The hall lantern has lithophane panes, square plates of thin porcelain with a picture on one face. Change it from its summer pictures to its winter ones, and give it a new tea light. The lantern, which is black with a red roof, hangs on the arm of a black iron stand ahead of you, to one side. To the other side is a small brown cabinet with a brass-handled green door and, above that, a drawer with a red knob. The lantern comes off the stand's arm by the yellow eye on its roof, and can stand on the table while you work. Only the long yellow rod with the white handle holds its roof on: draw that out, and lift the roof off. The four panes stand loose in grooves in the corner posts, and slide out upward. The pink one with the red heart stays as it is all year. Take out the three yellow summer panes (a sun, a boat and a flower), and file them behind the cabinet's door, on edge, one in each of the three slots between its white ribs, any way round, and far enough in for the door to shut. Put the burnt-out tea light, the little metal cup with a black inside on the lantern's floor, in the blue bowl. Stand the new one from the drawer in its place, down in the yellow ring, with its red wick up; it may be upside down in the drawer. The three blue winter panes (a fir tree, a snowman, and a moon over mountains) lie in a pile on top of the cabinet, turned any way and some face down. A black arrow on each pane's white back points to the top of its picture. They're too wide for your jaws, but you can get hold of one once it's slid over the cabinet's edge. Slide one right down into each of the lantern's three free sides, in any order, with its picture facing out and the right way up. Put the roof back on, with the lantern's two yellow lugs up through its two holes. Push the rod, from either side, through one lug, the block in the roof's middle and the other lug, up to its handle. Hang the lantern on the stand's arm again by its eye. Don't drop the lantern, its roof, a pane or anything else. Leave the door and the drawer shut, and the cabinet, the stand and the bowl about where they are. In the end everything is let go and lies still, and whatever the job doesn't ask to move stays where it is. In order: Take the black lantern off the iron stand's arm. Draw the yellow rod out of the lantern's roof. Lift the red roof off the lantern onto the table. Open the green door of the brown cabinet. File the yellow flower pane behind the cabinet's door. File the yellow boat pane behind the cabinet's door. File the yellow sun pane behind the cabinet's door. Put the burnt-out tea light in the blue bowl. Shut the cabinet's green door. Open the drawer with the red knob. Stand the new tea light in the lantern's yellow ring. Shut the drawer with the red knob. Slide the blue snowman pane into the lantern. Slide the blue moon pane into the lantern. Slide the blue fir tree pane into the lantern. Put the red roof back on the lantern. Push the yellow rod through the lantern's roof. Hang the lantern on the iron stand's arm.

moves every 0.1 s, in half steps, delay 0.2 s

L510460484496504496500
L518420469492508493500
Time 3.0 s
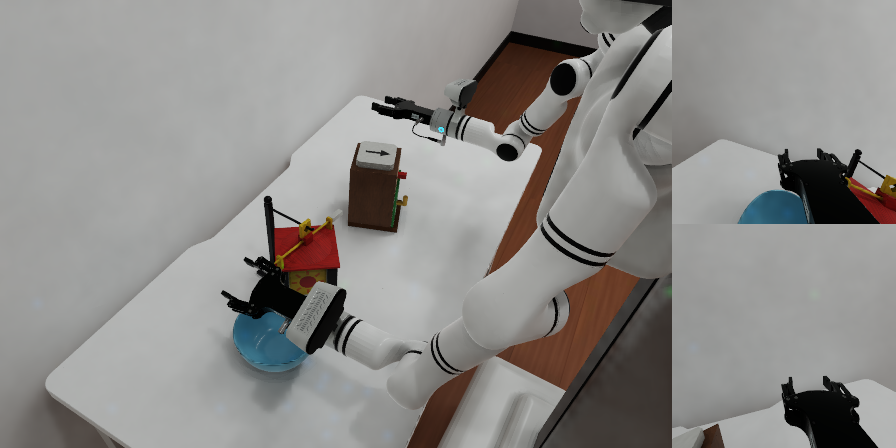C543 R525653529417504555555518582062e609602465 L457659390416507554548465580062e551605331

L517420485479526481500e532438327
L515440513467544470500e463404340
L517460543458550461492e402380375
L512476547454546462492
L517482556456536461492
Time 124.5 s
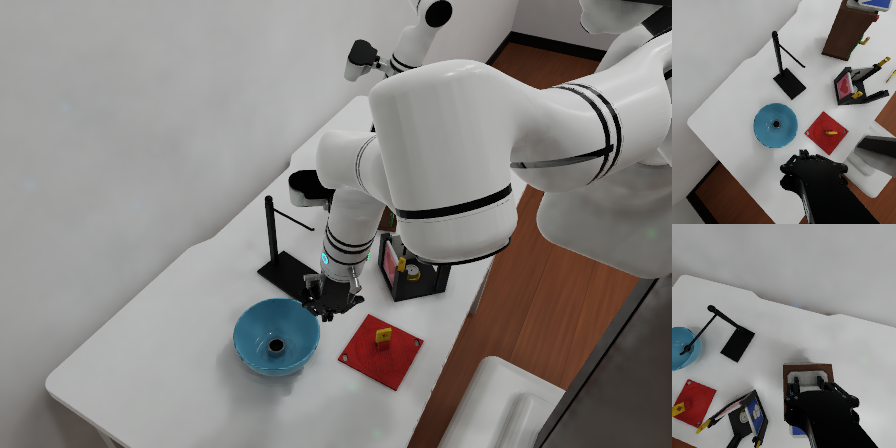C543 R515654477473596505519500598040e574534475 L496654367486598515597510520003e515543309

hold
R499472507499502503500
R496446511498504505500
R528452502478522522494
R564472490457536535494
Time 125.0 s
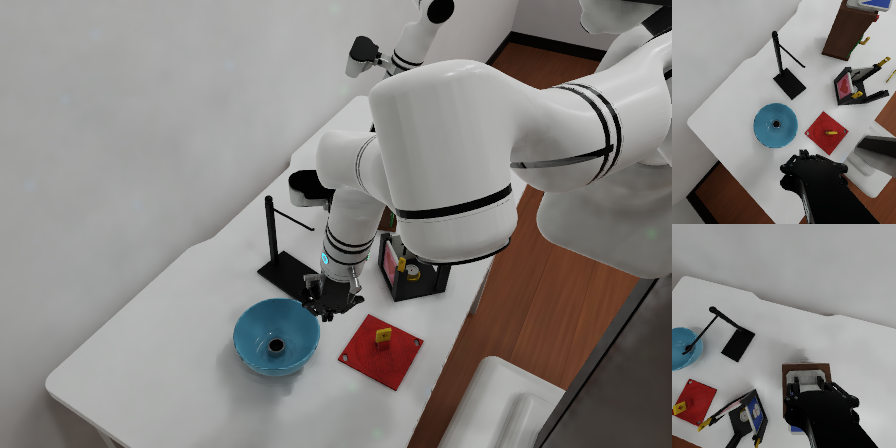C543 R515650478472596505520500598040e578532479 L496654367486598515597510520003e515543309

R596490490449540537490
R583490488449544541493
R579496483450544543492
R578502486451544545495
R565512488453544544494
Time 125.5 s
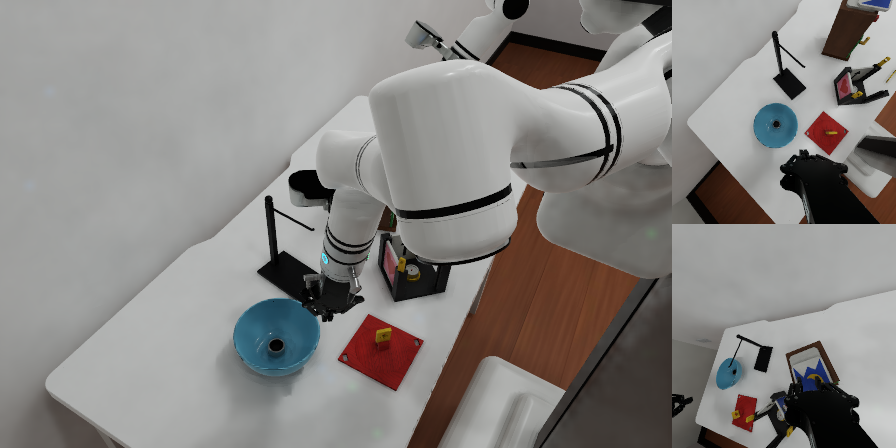C543 R534645472434573482541555573027e600537494 L496654367486598515597510520003e515543309

R555522490453544546500
R534532488456542546500
R525542488458542546500
R507538487459544547500
R502534486459544547500
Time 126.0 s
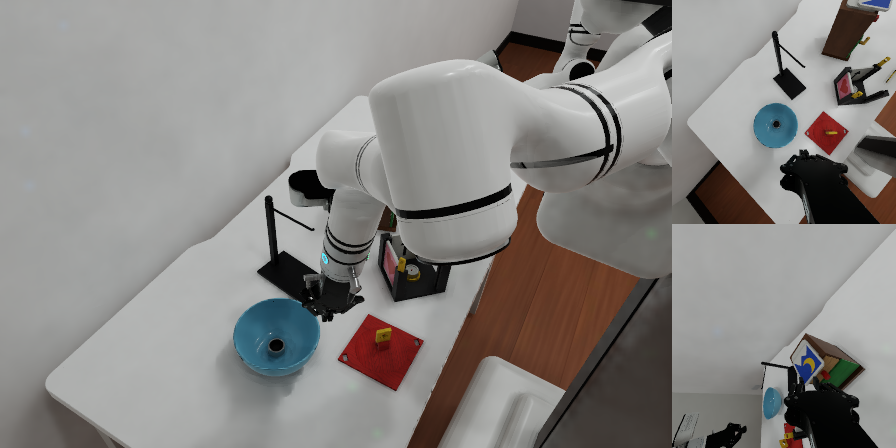C543 R541649472407536490531588535022e620569497 L496654367486598515597510520003e515543309

R494528492461544548500
R487524497463544547500
R492514493480526528500
R496504484496508509500
hold
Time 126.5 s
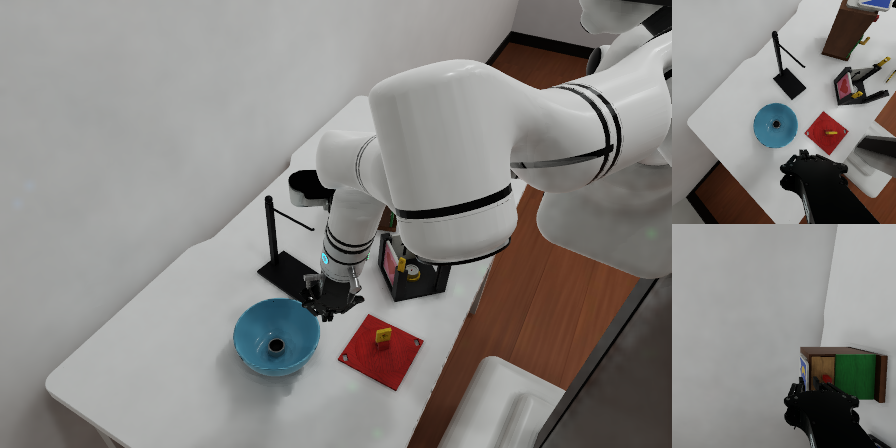C543 R540655472402501518501600501022e628601472 L496654367486598515597510520003e515543309

hold
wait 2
R485502501
R469502504499502503500
R466500504
R472500503
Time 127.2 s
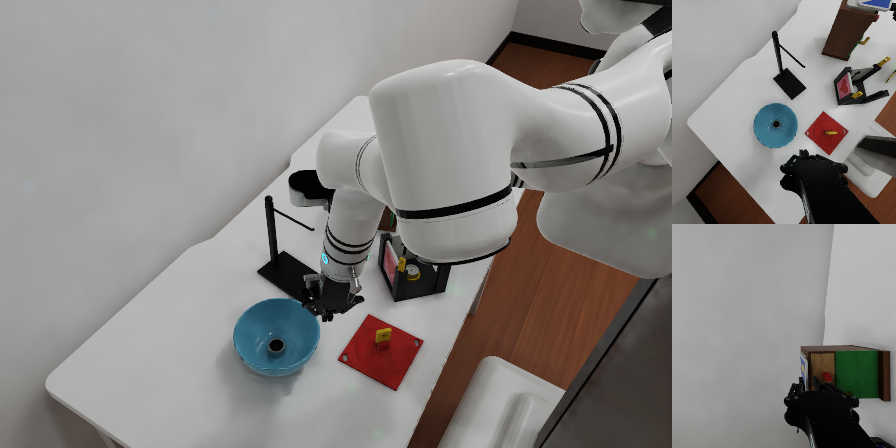C543 R537655473402499520499600500022e626604467 L496654367486598515597510520003e515543309

R483502502
R489502501
R496500500500500500478
R497500499500500500478
R497500499500500500489
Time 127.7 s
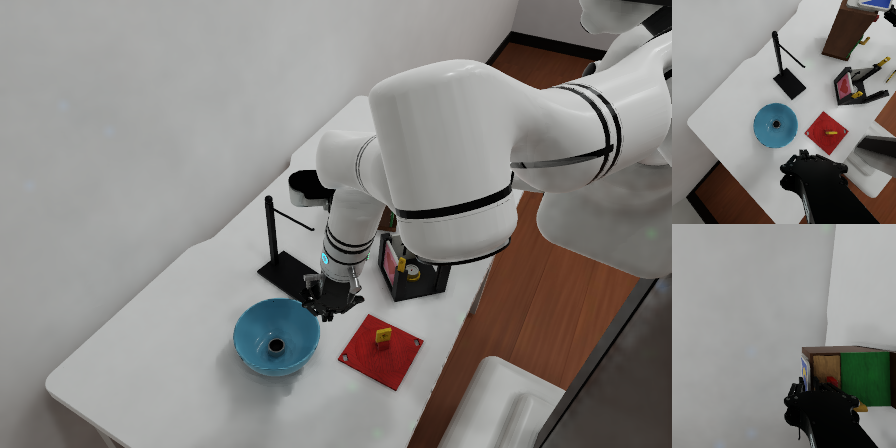C543 R534655474402499520499600500008e624605466 L496654367486598515597510520003e515543309

hold
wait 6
R521480501
R539458503504500498497
R537456488513484489496
R523464471521468479496
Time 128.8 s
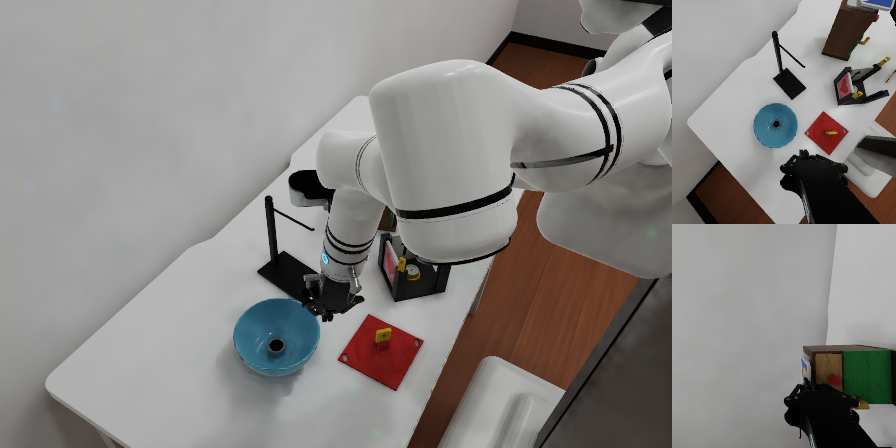C543 R536651473402499520500600502005e624600472 L496654367486598515597510520003e515543309

R499480458527454473497
R484494454530446471497
R479502448534444470496
R480500447534444470497
R484500445532446466497
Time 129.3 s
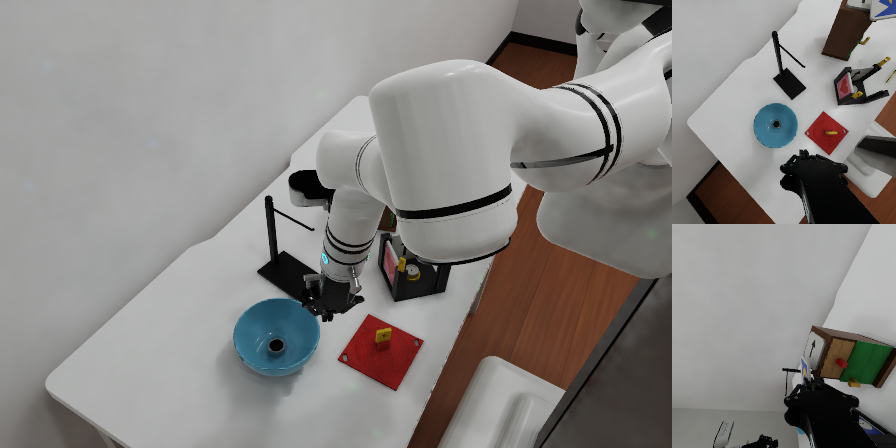C543 R537649460404523483517594529005e620581492 L496654367486598515597510520003e515543309

R488498448532448466496
R490496445531450464497
R492496444536450464497
R496492439537450466496
R502494436538450465497
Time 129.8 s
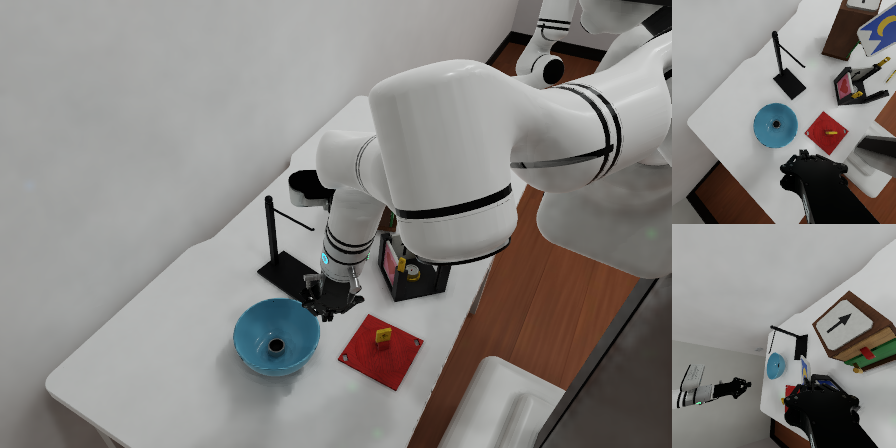C543 R535651445433560456524574563005e599552496 L496654367486598515597510520003e515543309

R508494436544448467497e401392404
R511492432547444470497e413410393
R521492434552442474497
R519490444559438479497
R527490442556444474496e462508432
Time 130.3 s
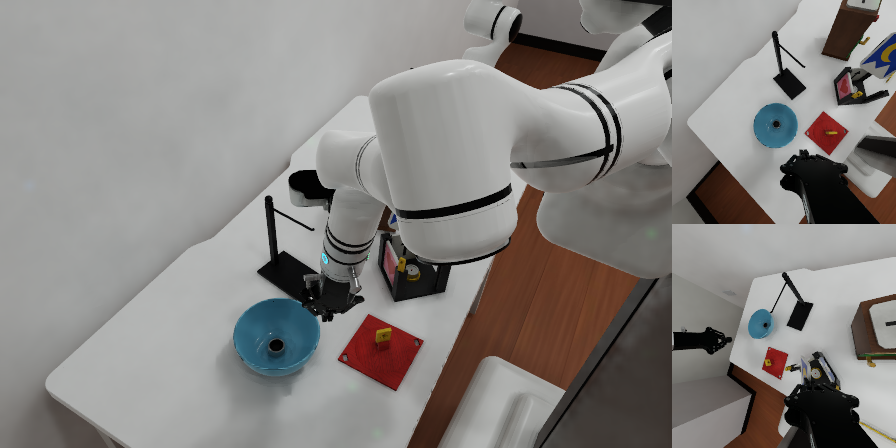C543 R538650428475592469504533594005e576529473 L496654367486598515597510520003e515543309

R530490438551450468497e471542459
R549512460542472459497e466560454
R558530451533472463496e463562416
R529546468514486484496
R504552494
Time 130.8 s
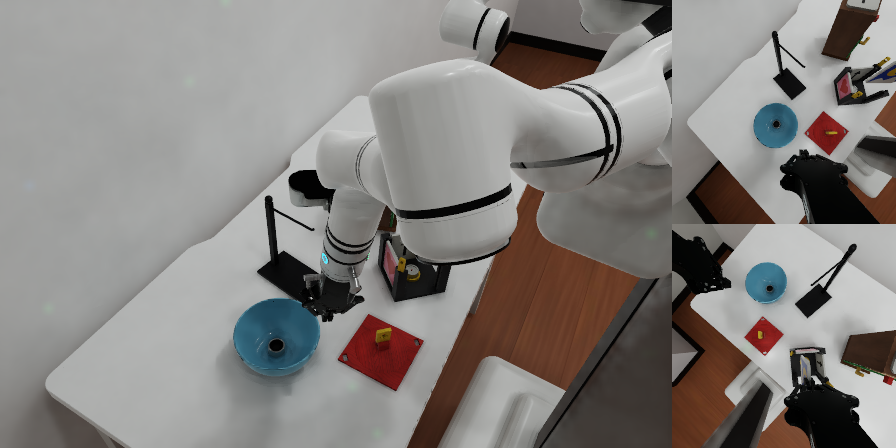C543 R543651417498600498475502597005e566529454 L496654367486598515597510520003e515543309

R497532499
R502512499
hold
hold
hold
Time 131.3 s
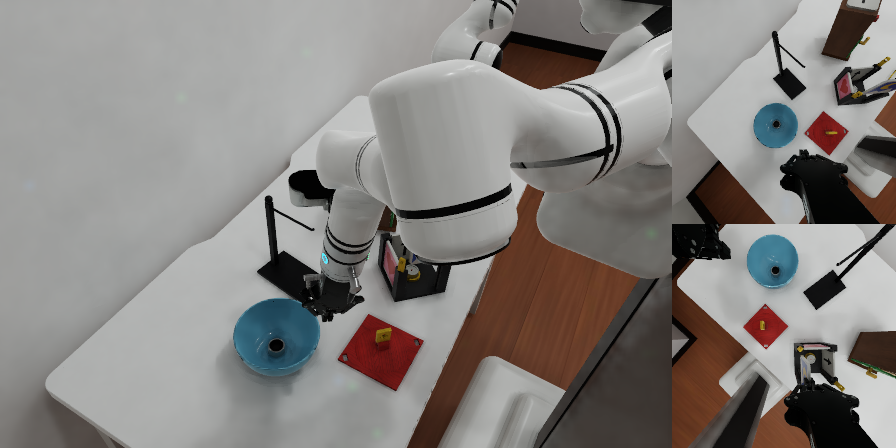C543 R543658416499600500474500596005e563536447 L496654367486598515597510520003e515543309

R495504498
R491506491501500502496
R494506492
R498508496
R498508501
R500508500
R500508500
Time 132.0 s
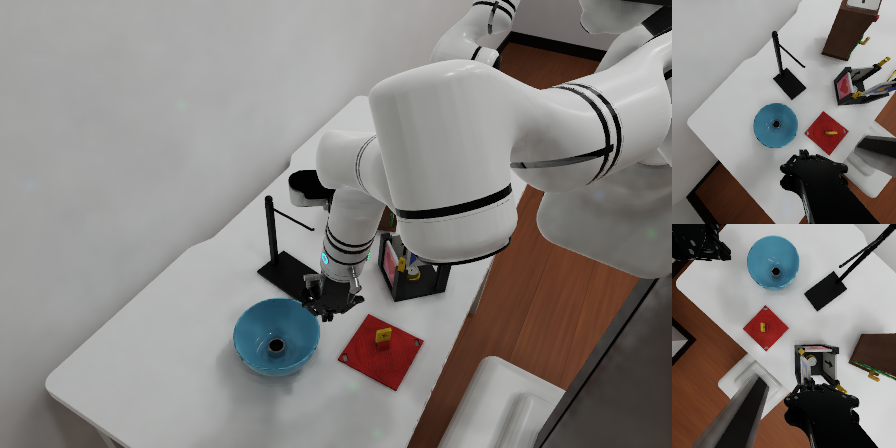C543 R542659415499600501473499596005e563537446 L496654367486598515597510520003e515543309

R500508500
R500508500
R499508498
R498508501
R498510501
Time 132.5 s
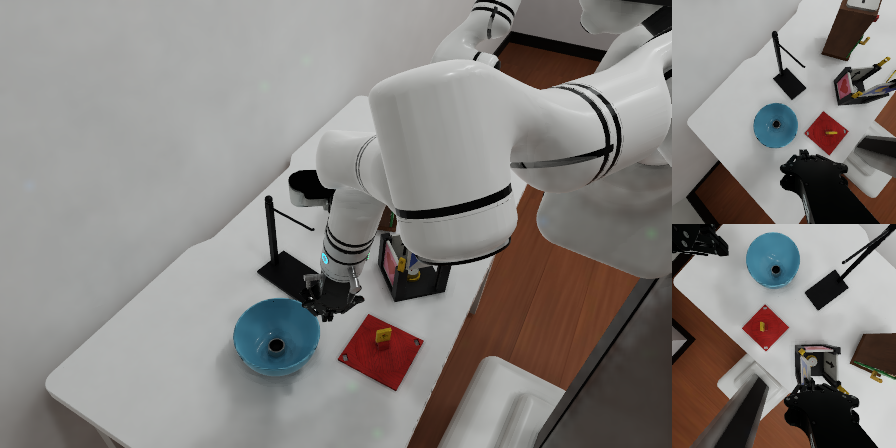C543 R542661415499600501473499596005e563538445 L496654367486598515597510520003e515543309

R498506501
hold
hold
hold
R504526498
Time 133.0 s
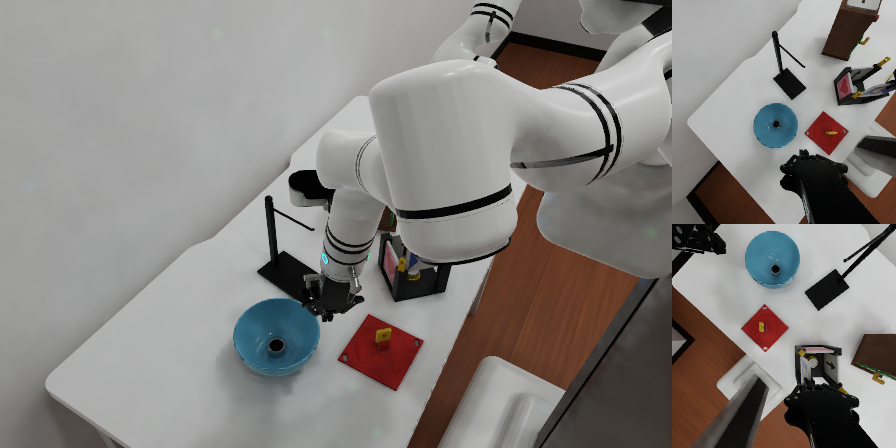C543 R542662415499600500474499596005e563541445 L496654367486598515597510520003e515543309

R506552499
R510562497
R505558497
R503552496
R501548497
R499532498
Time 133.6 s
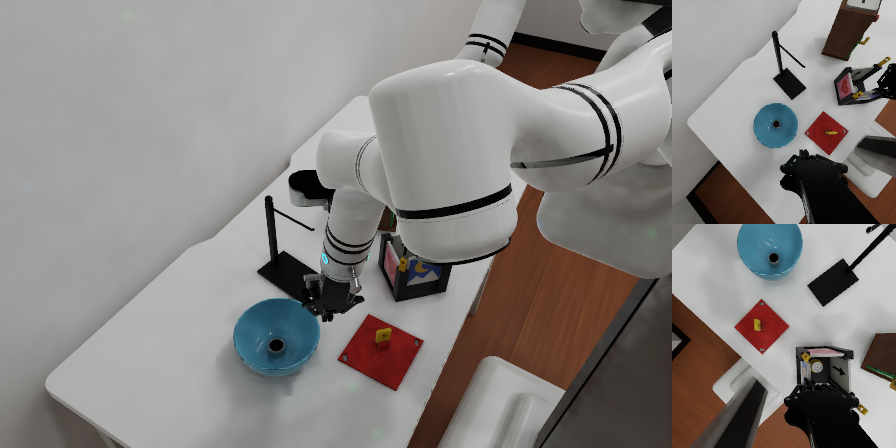C543 R542676415499600501474499596005e563550443 L496654367486598515597510520003e515543309

R500520500
R498510501
R498508501
R499504498500500500516
R500502500499500503516
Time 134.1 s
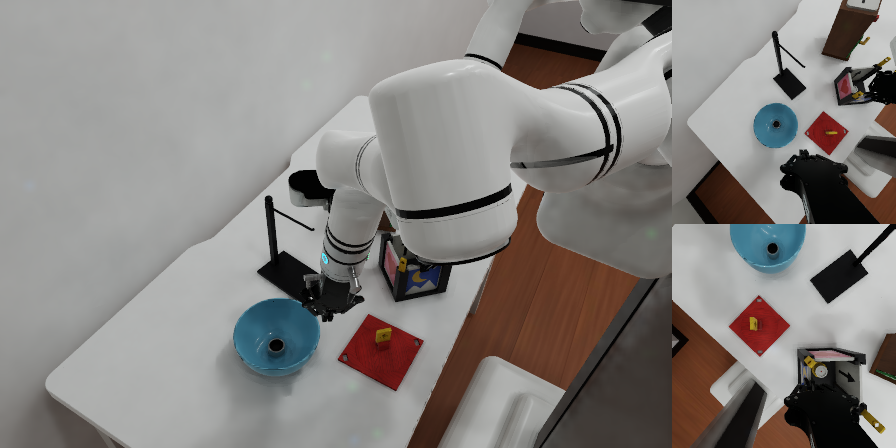C543 R542680415499600500474499596005e563555442 L496654367486598515597510520003e515543309

R500502500499500503513
hold
R496498500
hold
hold
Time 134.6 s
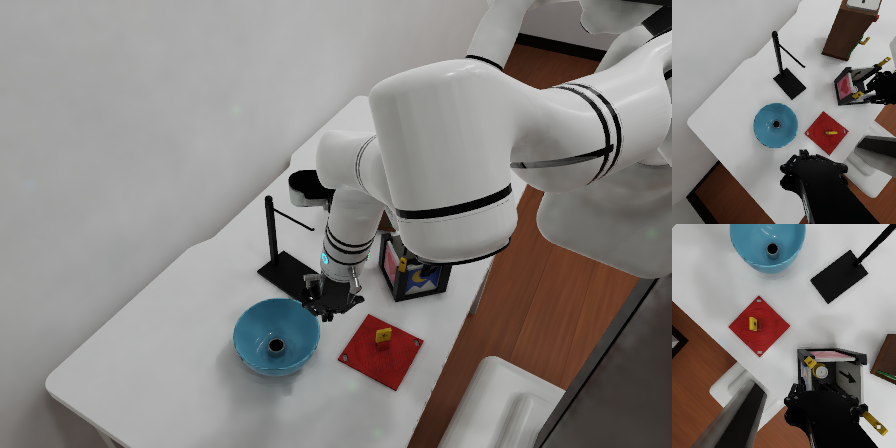C543 R542680415498600500473499596019e563554442 L496654367486598515597510520003e515543309

hold
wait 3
R496458506
R492416511501502502500
R480408550501508506508
R480420586499514507508
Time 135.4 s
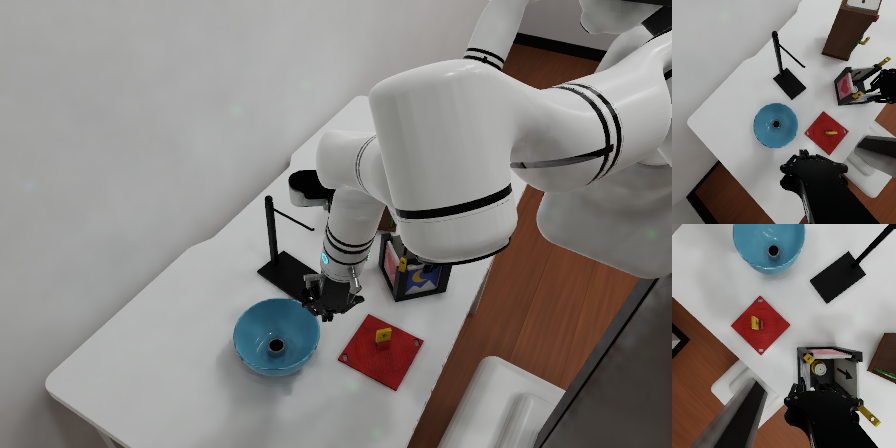C543 R542673416498600500474499597019e563548446 L496654367486598515597510520003e515543309

R477434614500520509513
R472440619499524512509
R472448623500528513510
R469452623500530513506
R472462623499530516500
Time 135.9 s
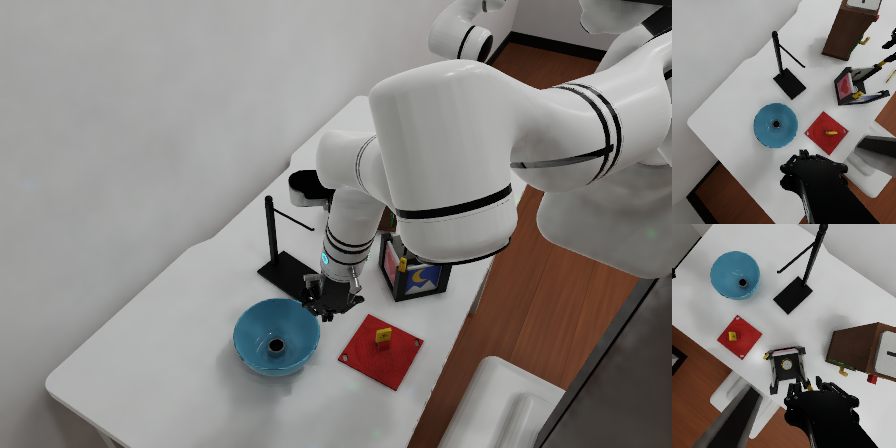C543 R536655444489599501493498600037e570530464 L496654367486598515597510520003e515543309

R474468627498530519500
R479474624499530516500
R479476620499532516500
R487488573498520510500e523490524
R496496529499508503500e506494504
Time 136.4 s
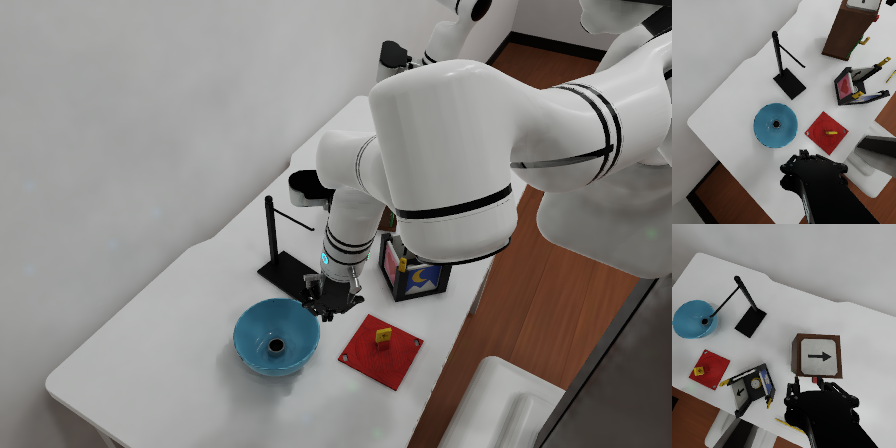C543 R530648474476597505518499598039e578524477 L496654367486598515597510520003e515543309

R496498496
R496500497
hold
hold
hold
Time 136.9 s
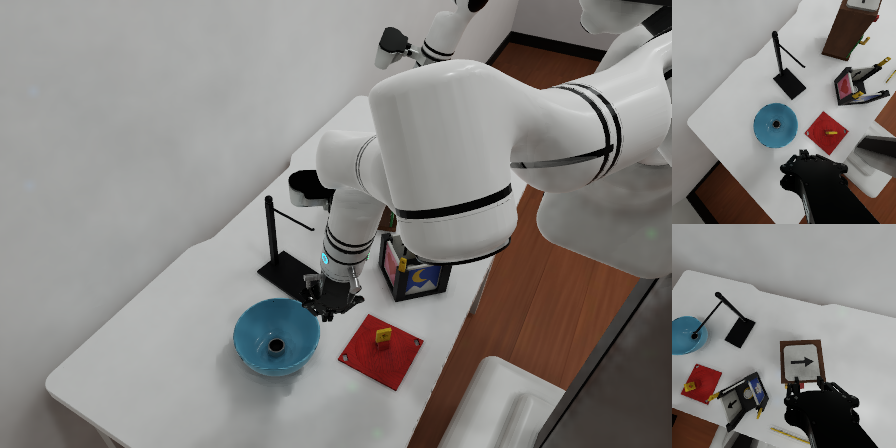C543 R528648475475597505519500598039e579527479 L496654367486598515597510520003e515543309

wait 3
R465508502501498502500
R428518503
R411520506
R417522512498502501500
R438528511
R460534509
R484528504
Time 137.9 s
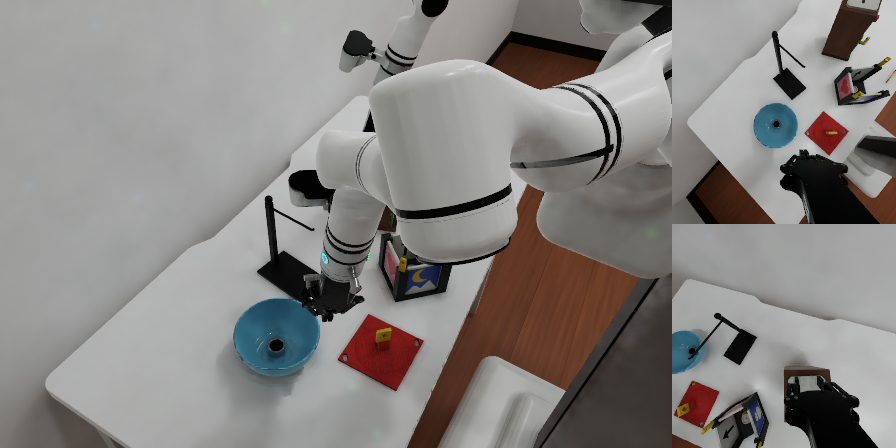C543 R509652478473596505518500598039e575538478 L496654367486598515597510520003e515543309

R497518504500502500500
R507508501
R510502502
R514498502
R517496503
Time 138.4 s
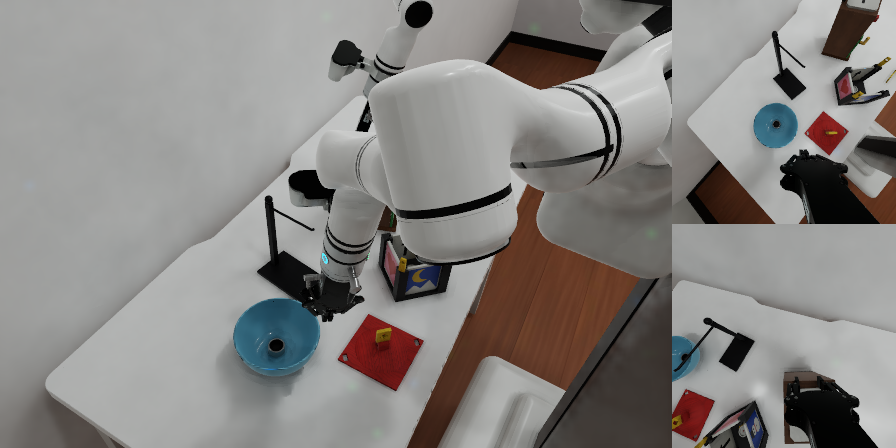C543 R508656478473596505519500598039e574543477 L496654367486598515597510520003e515543309

R520496499
R520496499
R521498496
R521498496
R512498496
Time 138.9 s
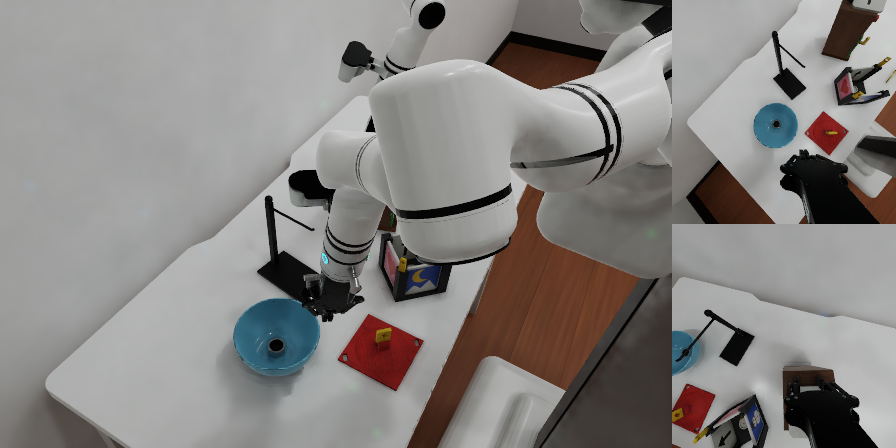C543 R514656477473596505519500598039e575540478 L496654367486598515597510520003e515543309

R504498500
hold
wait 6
R498472505499502503500
R498446510498504505500
R517454512479516524500
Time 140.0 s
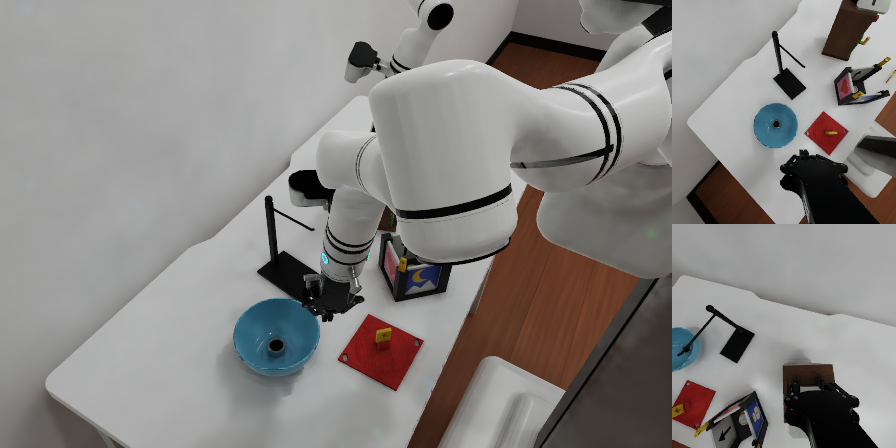C543 R516654477473596505519500598039e578536481 L496654367486598515597510520003e515543309

R540476505458528541500
R572494511450534543491
R568492502447532546491
R572490496448534548489
R585496500449538546494e622592560
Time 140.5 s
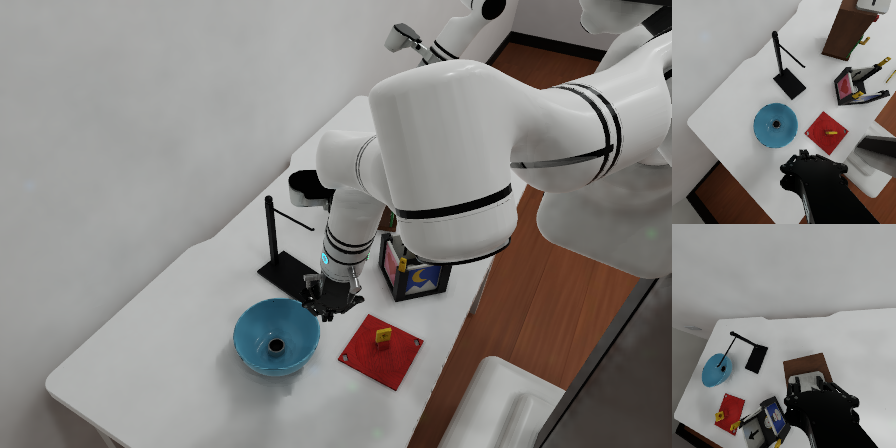C543 R526646476438576481532546583030e599538495 L496654367486598515597510520003e515543309

R582502495449540546494
R574508488453538548500
R554522482456538551495
R537532479459538552500
R519540475458540550500
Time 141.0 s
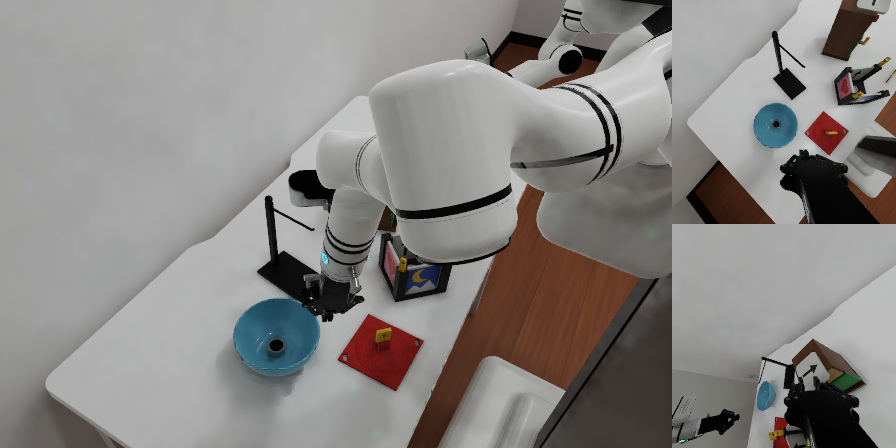C543 R541647475407532485522586545022e622568495 L496654367486598515597510520003e515543309

R507544474457542548500
R490542476452546538500
R479538477444550526500
R485522483464530513500
R496508487490510503500
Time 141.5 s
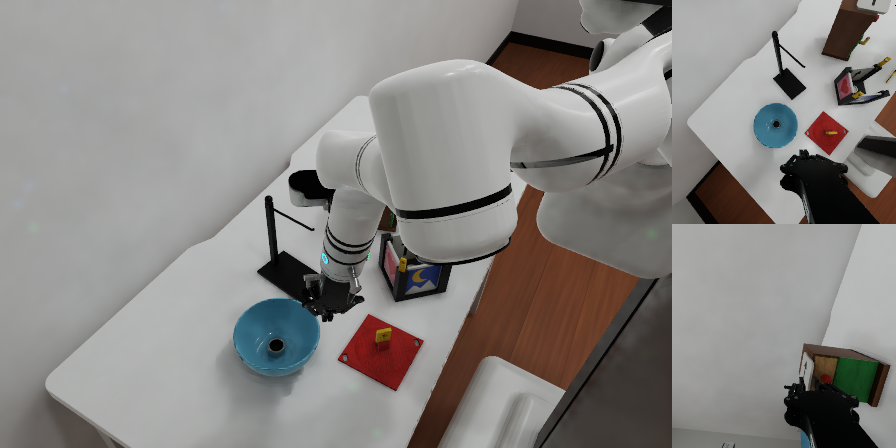C543 R540655473401501515501600505021e630600474 L496654367486598515597510520003e515543309

hold
hold
R502504504
R502504504
hold
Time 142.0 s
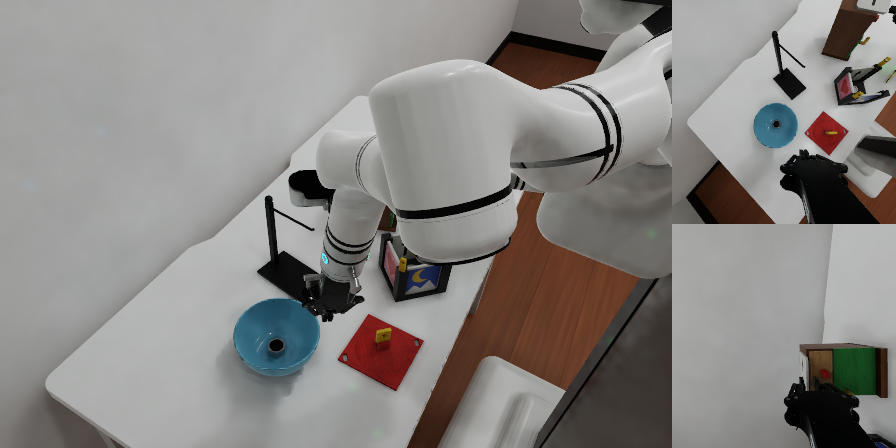C543 R540656472402500519500600501021e629605465 L496654367486598515597510520003e515543309

hold
hold
R483500502499500503500
R469502504499502503500
R466500504
R472498503
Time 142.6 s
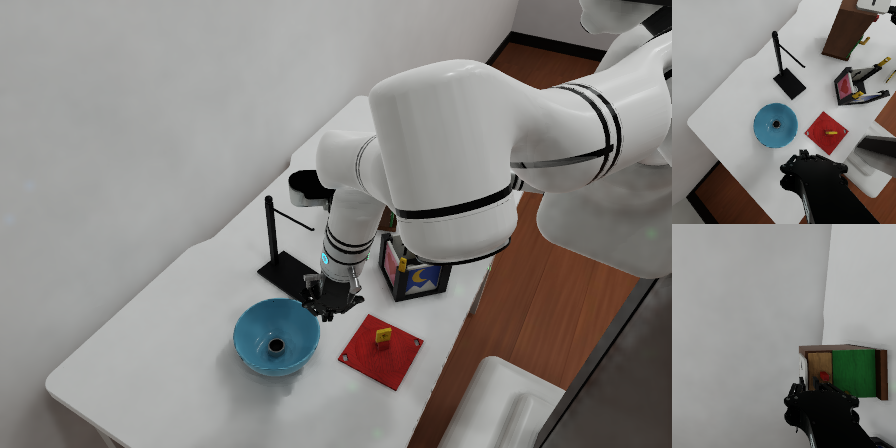C543 R536657473402499520499600500021e627605464 L496654367486598515597510520003e515543309

R482498504
R490500503
R496500500500500500479
R497500499500500500479
R497498499500500500490
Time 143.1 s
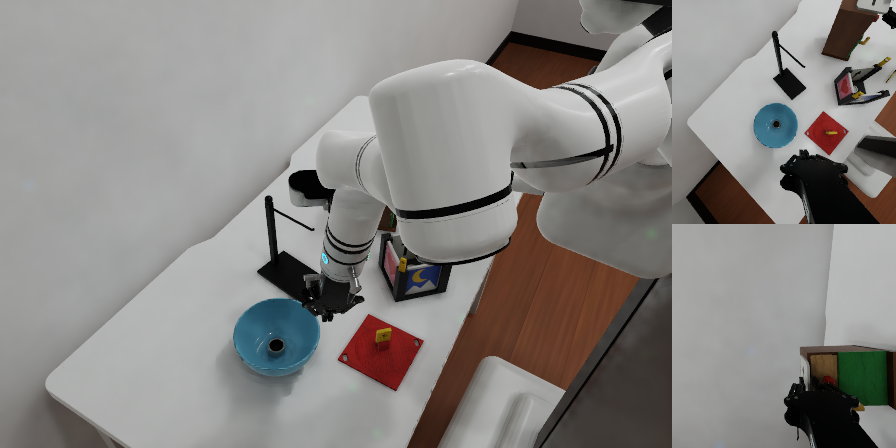C543 R534657473402499520499600500011e625606463 L496654367486598515597510520003e515543309

hold
hold
hold
hold
hold
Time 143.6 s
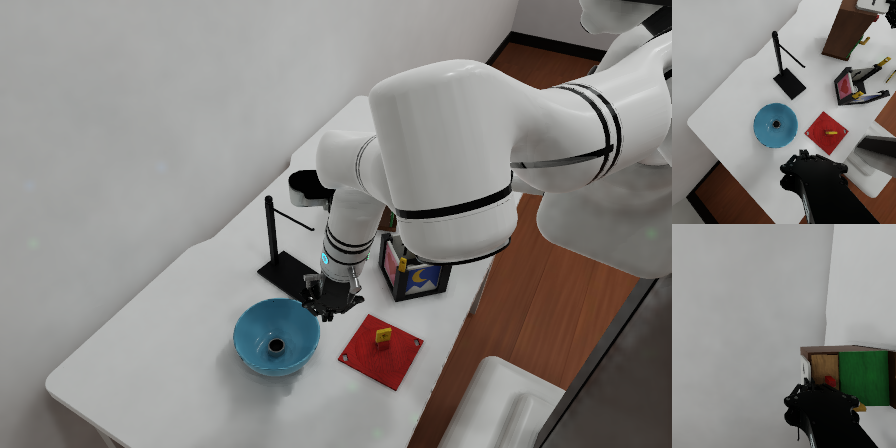C543 R533656473402499520499600500005e626605465 L496654367486598515597510520003e513542312

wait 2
R522480500 L520472548500474487506
R543458501502500499496 L538444595501448475506
R540448482529494499496 L544430628501442475511
R525450456556486496496 L548436615496442475508
R505464433574480496496 L552438613494442479510
R494474434583480497496 L554438612492440484506
R488480432587478499496 L558440612489440487507
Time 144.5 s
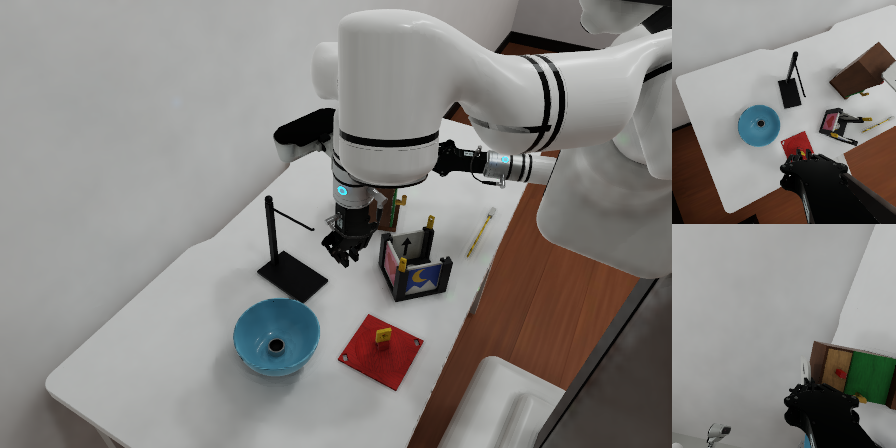C543 R539647463400497509502590544005e630601473 L508638393502600509566492575018e507540335

R489482429586476502496 L560442611488440490500
R491486433588474505496 L565450613491438496500
R493488432586474506496 L568456614491438500500
R494492434585474509496 L569472611490438503500
R495492431584474512496 L567484612492436506500
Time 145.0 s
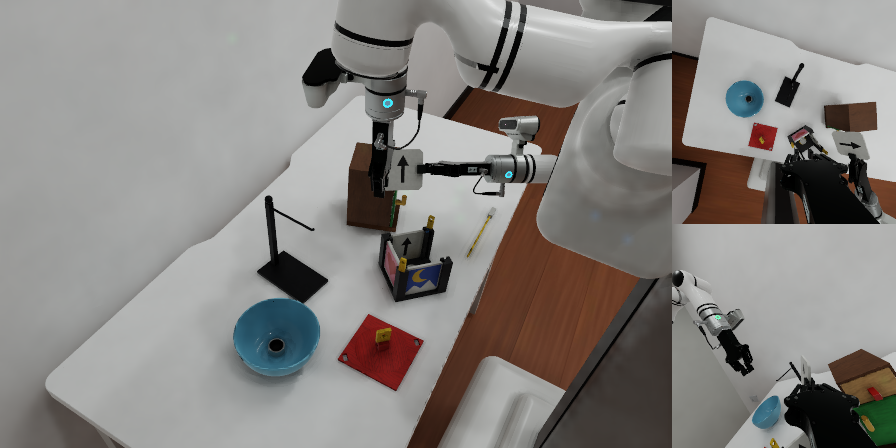C543 R537644447401498487487536592005e627599476 L521626418505600503516496599023e509537362

R496494462548486507496 L552512586495450507500
R498494487510496502496e485494505 L533534562498466505500
R499496503e489498501 L512528528499484503500
R498492501 L507510510
R500494500
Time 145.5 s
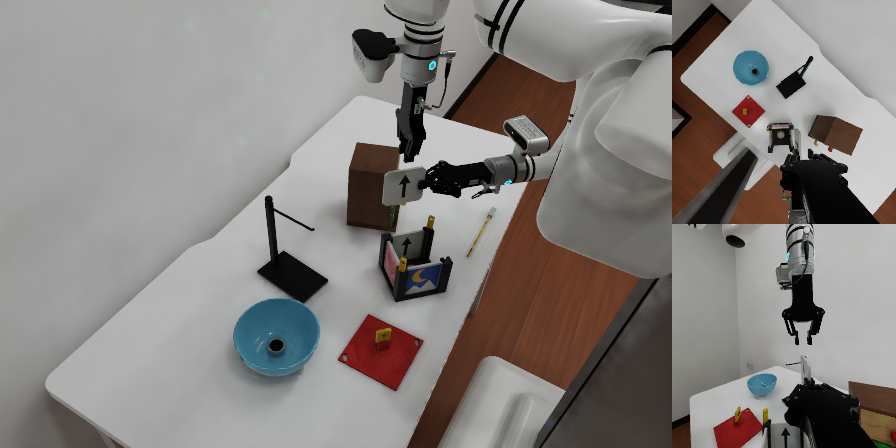C543 R536644438403501475475500597005e624596480 L531628436501600500476500597023e519536384

R498494501
hold
hold
hold
hold
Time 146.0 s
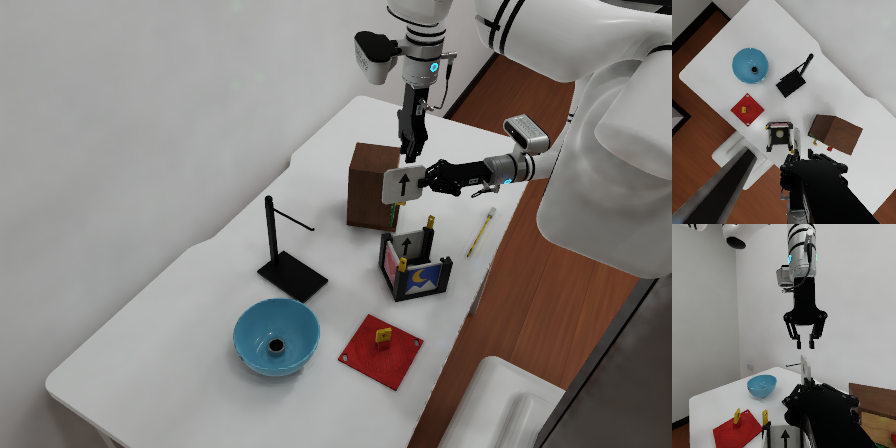C543 R536643438403500475475500597005e623596480 L531629437500600501476500597023e520538385

hold
L498522496
L496544493499498498500
L501548493
L504538498
L501524502
L500514500
L500506500500500500477
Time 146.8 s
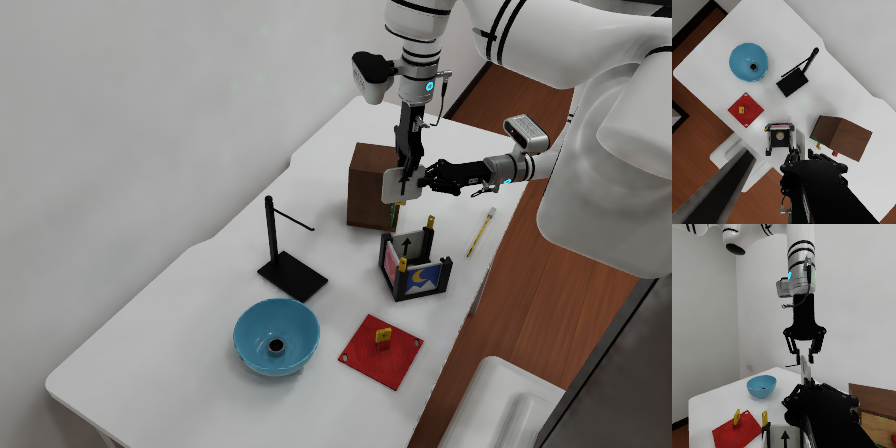C543 R536643438403500475475500597005e623596480 L531637436501600500475500597023e520541385

L500502500500502500477
L499500498500500500487
hold
hold
hold
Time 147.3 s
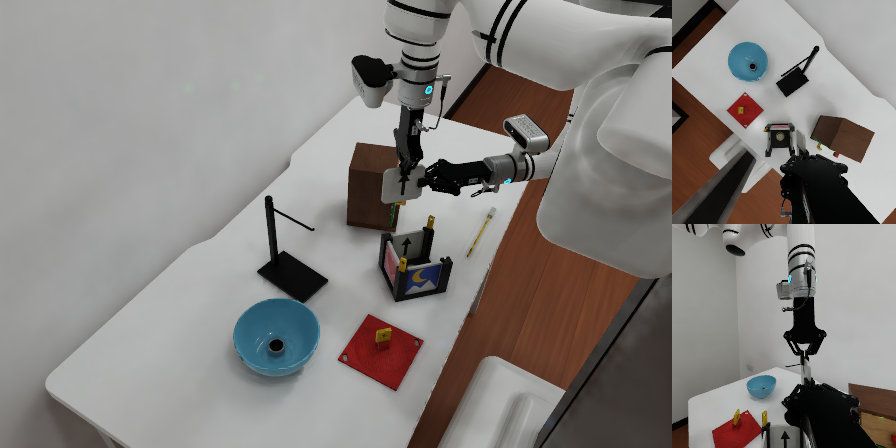C543 R536643438403500475475500597005e623596480 L531638436501600500475500597005e520542385

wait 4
R500500500500500500521
R500500500500500500521
R500500500500500500516
hold
hold
hold
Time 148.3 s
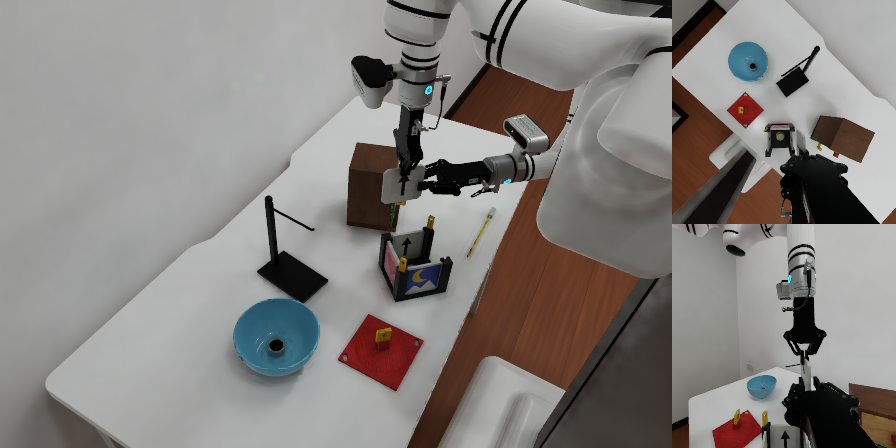C543 R536643438403500475475500597023e624596481 L530638436501600500475500597005e520542385

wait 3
R538502513
R575504525502500499500
R590532547513488487500 L519510493500542500496
R583552559523476475500 L538518486500582500496
R573566571531468469506 L547522483499594498496
R571570570531466464506 L547522481499594498496
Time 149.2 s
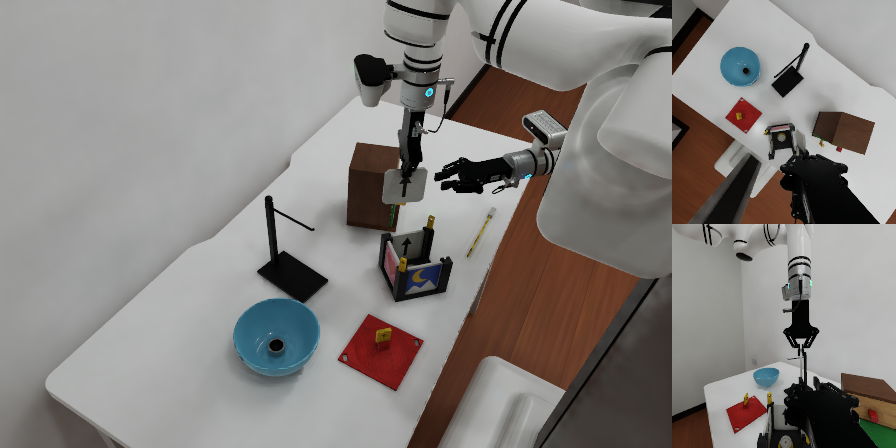C543 R552648445406510467467496594023e627590486 L534639434501600500504500600005e520543385

R571572570532466462506 L547520481500592500496
R572570569532466462500 L547520481500594500496
R574570568534464461500 L547522481502596499496
R574570568535464458500 L548524480502594499496
R573568566536466460500 L540540482500572500496
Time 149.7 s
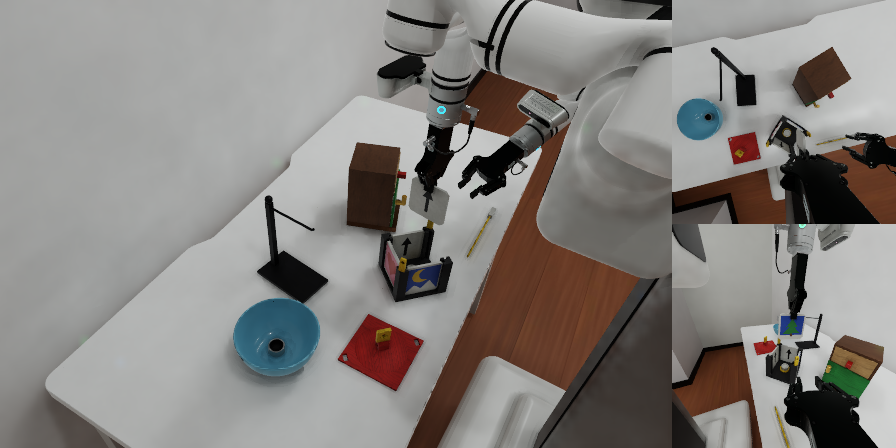C543 R571667460430550449437490577031e621575497 L544644430500600499580501561005e520546385

R572568564536466460500 L530554488499550498496
R580568561536468460500 L515558495499524498496
R578568562536468460500 L505556502
R546540535520482477500e456496488 L500534504
R508510507506492495500 L504512503
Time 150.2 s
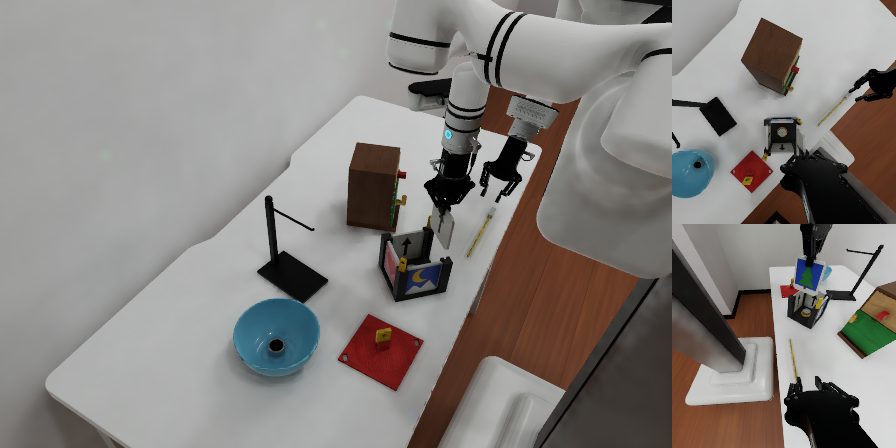C543 R592685476471585456415498553031e610565499 L549656427500600499597500526005e521552386

R497500495 L502500504
hold
hold
hold
hold
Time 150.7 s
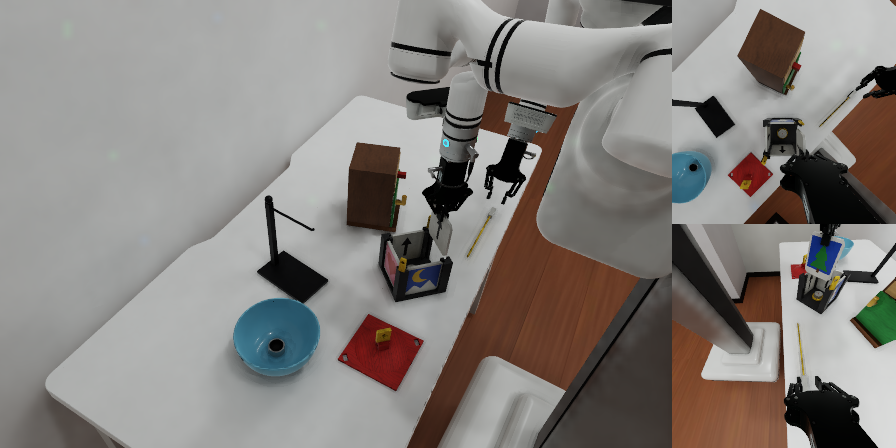C543 R593687477474587458414499550031e605565498 L550658427500600499597500526005e522554387

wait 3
L505504506
L509506513
L507508510
L503508505
L500508500
L499510498
L500510496
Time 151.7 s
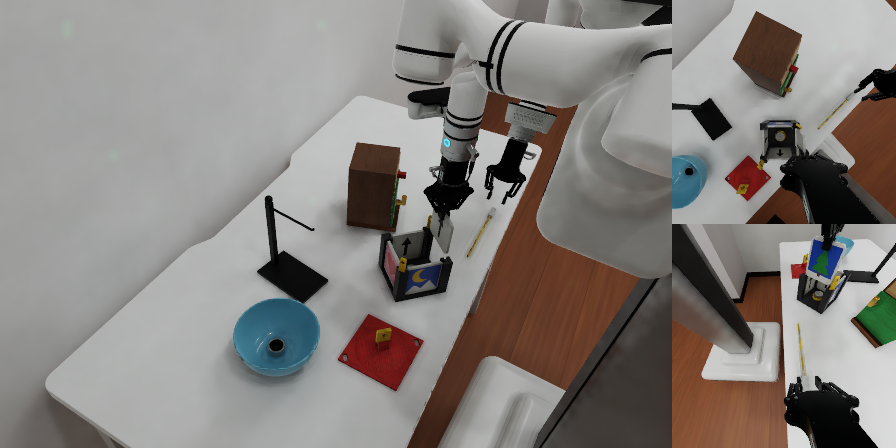C543 R593687477474587458414499550031e605565498 L551659430500600499597500526005e523555388

L499510498
L499508498
L499508498
L501510497
L499510498
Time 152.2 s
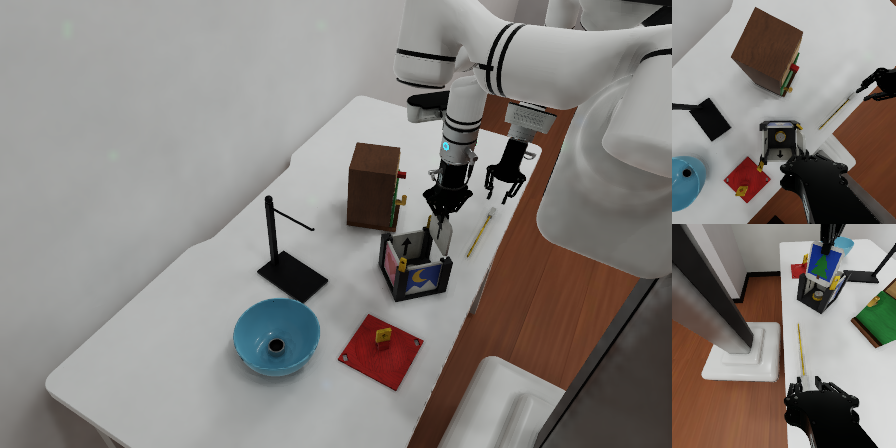C543 R593687477474587458414499550031e605565498 L551661429500600499597500526005e524557388

L499506498
L499504498
hold
hold
hold
